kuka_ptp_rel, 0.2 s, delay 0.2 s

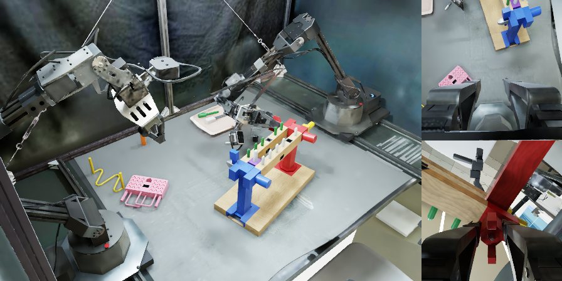R joints -28 36 5 61 115 9, -12 -113 155, -98 -19 -2, 18 -84 -51, 22. L joints -6 -50 28 1 85 -1, -11 295 304, -3 -46 -89, -100 9 -1, 29. Camera -573 586 755, 63 -49 -60, -62 -79 0

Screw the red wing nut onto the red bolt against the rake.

R: PTP_REL {A1 -0.07, A2 -0.32, A3 0.47, A4 -0.16, A5 0.00, A6 22.02}
R: GRIP(0.0)
L: GRIP(28.8)
